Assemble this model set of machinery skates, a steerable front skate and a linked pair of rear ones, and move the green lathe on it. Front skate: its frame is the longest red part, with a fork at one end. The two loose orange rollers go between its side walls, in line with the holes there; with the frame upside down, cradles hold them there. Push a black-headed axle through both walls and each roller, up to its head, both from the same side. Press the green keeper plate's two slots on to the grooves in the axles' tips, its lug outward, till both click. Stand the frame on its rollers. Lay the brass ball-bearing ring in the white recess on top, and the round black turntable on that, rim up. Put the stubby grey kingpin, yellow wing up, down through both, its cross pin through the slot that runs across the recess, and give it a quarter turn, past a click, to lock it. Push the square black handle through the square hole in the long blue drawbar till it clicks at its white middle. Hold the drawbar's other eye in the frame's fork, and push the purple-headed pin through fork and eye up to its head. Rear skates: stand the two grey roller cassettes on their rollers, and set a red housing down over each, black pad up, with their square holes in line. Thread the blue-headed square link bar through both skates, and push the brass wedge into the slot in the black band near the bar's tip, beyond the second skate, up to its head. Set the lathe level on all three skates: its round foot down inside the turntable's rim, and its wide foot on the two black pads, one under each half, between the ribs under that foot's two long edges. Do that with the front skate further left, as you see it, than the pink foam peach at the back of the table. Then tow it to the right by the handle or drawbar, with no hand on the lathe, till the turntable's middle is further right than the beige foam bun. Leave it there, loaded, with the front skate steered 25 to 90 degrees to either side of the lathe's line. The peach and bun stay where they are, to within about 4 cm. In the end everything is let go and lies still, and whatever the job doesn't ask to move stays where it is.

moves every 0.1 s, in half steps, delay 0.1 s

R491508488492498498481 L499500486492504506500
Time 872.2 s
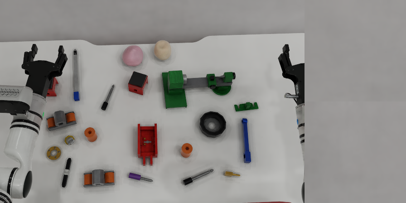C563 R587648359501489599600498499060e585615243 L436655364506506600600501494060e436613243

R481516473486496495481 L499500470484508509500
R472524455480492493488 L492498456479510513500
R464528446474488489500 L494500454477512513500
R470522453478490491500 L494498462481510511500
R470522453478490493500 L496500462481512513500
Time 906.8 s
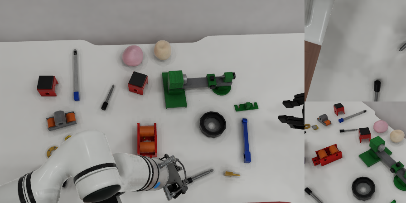C563 R573654320439575527541500591033e625583245 L518675289542589518460500592026e434606255

L504506500
L504502500
hold
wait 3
L502520500
L504538500
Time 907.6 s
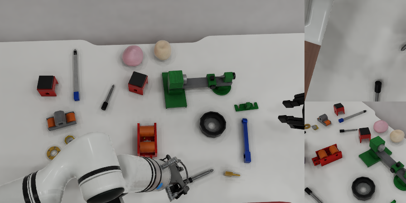C563 R573654320439575527541500591033e625583245 L519677289542589519460500592026e435606255

L504558500
L508560500
L504544500
L506534500e506496508
L510532502e507494514
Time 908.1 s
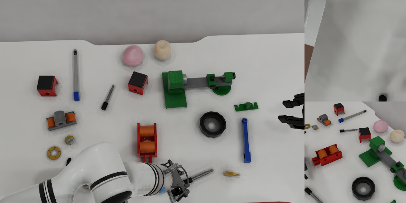C563 R573654320439575527541500591033e625583245 L520688290542589518460500592026e437608253

L508532504
L506518502
L506514500
L508514502
L508516502e505492516
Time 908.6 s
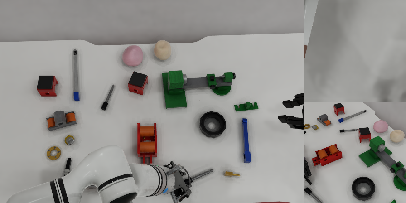C563 R573654320439575527541500591033e625583245 L522694291542589519460500592026e439608255

L506510500e501488520
L504508502
L502512504
L506512500
L504506498498500498490
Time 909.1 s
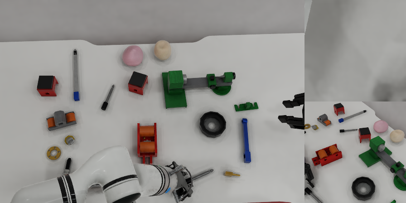C563 R573654320439575527541500591033e625583245 L523697291542589519460500592026e441607258

L504504498498500498490e499490516
L500504502500498500477e499488518
L498502504502500502482
L498500502500502500488
L498500500500502500488
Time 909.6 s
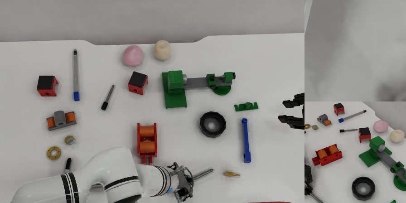C563 R573654320439575527541500591033e625583245 L524698291542589518460501592013e441606260

L498500502500500500488
hold
hold
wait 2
L500484500
L498468500
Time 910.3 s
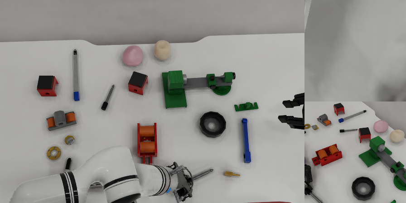C563 R573654320439575527541500591033e625583245 L523697291542589518460501592013e439604261

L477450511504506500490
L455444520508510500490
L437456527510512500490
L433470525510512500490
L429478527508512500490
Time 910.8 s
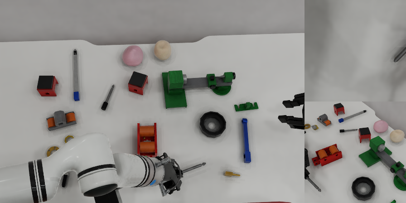C563 R573654320439575527541500591033e625583245 L515687294544588519467496594013e430599263

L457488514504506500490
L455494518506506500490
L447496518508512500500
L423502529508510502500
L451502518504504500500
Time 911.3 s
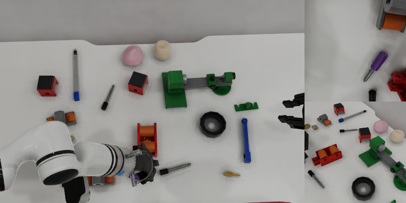C563 R573654320439575527541500591033e625583245 L500684300546587520478489597000e419591263

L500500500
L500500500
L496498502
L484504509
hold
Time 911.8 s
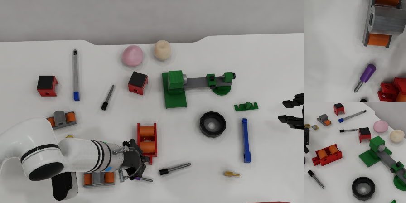C563 R573654320439575527541500591033e625583245 L497684301546587521478488597000e417588263

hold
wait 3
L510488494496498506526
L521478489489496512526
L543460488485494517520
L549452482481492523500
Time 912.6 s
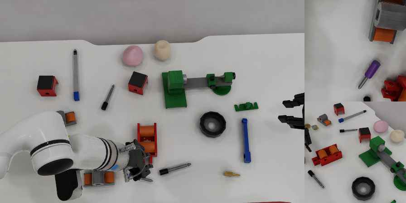C563 R573654320439575527541500591033e625583245 L499682299539590517474493596023e420587267

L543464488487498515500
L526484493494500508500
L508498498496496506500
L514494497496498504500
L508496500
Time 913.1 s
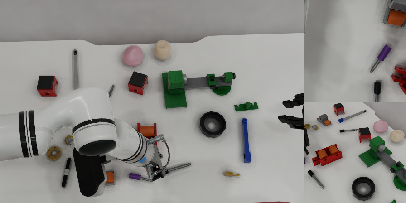C563 R573654320439575527541500591033e625583245 L506676297529595510472499596025e432584276

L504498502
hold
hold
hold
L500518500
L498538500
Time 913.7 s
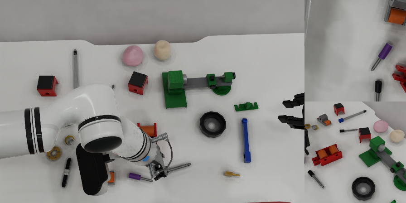C563 R573654320439575527541500591033e625583245 L507676297529595509472499596025e434584276

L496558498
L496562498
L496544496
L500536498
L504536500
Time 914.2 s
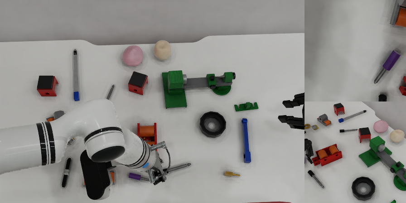C563 R573654320439575527541500591033e625583245 L507688297529595509471499596025e436590273

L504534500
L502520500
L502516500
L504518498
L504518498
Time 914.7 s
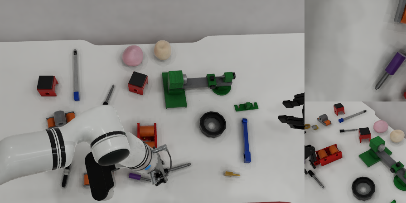C563 R573654320439575527541500591033e625583245 L508694297529595509471499596025e439593272

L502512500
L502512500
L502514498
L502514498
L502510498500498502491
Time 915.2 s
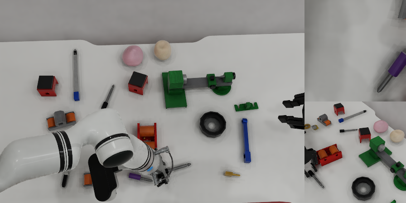C563 R573654320439575527541500591033e625583245 L509697297529595509472499596025e441594272

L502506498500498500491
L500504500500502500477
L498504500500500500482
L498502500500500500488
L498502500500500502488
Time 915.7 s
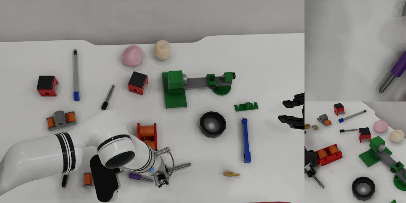C563 R573654320439575527541500591033e625583245 L509698297529595509471500596013e442595271

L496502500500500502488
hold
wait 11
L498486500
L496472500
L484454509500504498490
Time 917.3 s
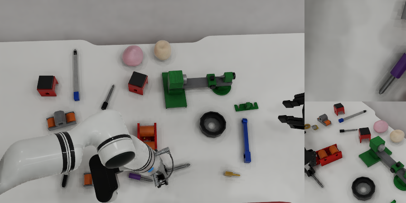C563 R573654320439575527541500591033e625583245 L508697297527596509471500596013e440594272

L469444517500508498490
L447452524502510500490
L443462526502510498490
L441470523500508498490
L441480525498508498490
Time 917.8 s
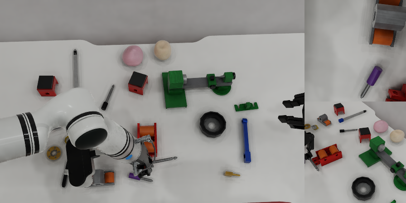C563 R573654320439575527541500591033e625583245 L497687301529596507480499598013e430587273

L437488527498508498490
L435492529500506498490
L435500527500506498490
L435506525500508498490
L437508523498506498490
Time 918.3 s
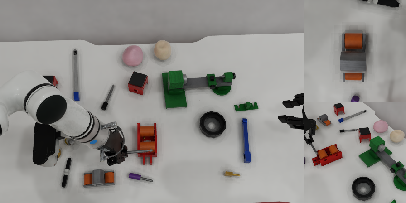C563 R573654320439575527541500591033e625583245 L480686307531595503492499600013e422583271

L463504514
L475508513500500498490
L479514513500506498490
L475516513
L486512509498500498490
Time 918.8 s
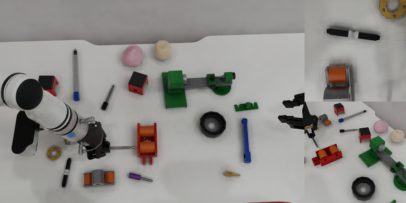C563 R573654320439575527541500591033e625583245 L471689310531595501496500600013e421585269

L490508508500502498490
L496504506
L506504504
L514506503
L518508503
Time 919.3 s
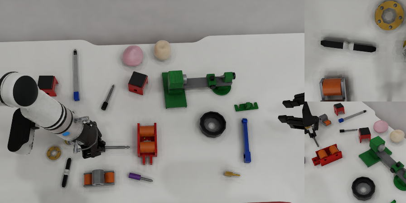C563 R573654320439575527541500591033e625583245 L469691311531595501497500600013e422586269

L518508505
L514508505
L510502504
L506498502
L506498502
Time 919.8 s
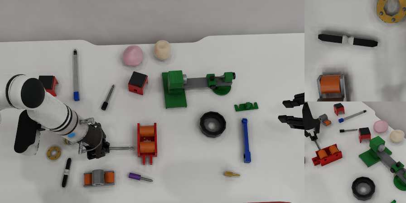C563 R573654320439575527541500591033e625583245 L471693311532595501497500600013e424588269

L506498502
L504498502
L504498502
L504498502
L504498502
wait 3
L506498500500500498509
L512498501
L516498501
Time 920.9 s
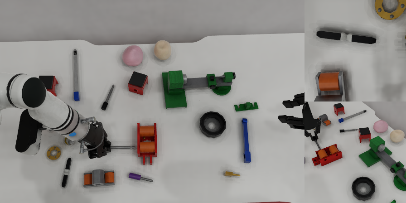C563 R573654320439575527541500591033e625583245 L472693312532595501497500600013e425588270

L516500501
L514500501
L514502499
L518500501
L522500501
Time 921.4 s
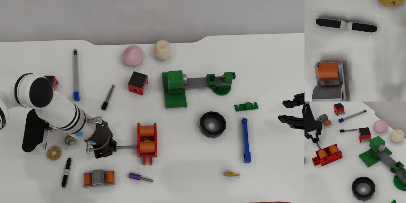C563 R573654320439575527541500591033e625583245 L476693312533594501497500600013e426588270

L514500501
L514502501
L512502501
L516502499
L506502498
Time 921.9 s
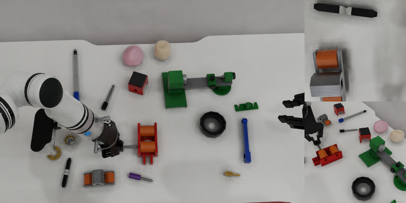C563 R573654320439575527541500591033e625583245 L480693312533594501497500600013e429588272

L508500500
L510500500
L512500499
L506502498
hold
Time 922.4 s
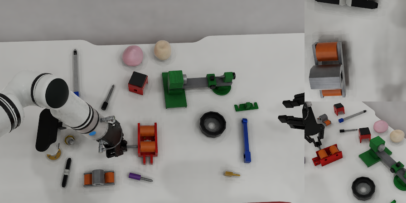C563 R573654320439575527541500591033e625583245 L483693312533594501497500600013e430588272

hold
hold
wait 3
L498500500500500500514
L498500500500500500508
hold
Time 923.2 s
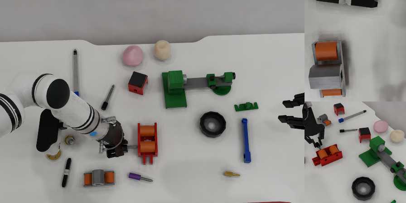C563 R573654320439575527541500591033e625583245 L483693312533594501497500600020e430588272

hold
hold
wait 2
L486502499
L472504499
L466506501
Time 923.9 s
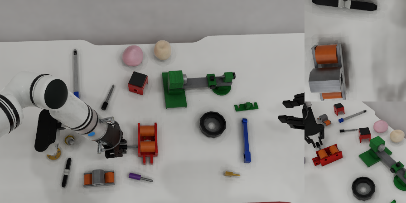C563 R573654320439575527541500591033e625583245 L481693312533594501498499600022e429589272

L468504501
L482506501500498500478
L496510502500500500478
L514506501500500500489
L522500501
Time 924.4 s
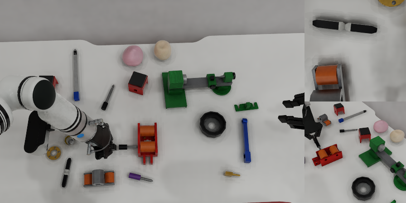C563 R573654320439575527541500591033e625583245 L476695312532595501497500600000e428589270

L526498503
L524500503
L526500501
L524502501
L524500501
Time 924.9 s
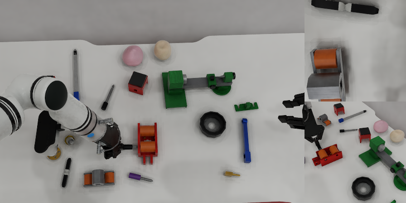C563 R573654320439575527541500591033e625583245 L481695312532595501497500600000e431590271

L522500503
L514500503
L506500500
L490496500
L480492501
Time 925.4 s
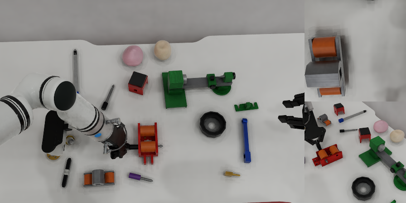C563 R573654320439575527541500591033e625583245 L484695312532595501498500600000e432589272

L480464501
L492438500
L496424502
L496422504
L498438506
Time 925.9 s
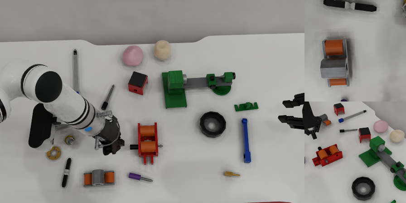C563 R573654320439575527541500591033e625583245 L481683311532595501497500600000e425583273

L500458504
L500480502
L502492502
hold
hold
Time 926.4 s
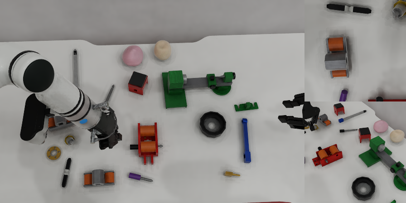C563 R573654320439575527541500591033e625583245 L481676312532595501497500600000e422579273

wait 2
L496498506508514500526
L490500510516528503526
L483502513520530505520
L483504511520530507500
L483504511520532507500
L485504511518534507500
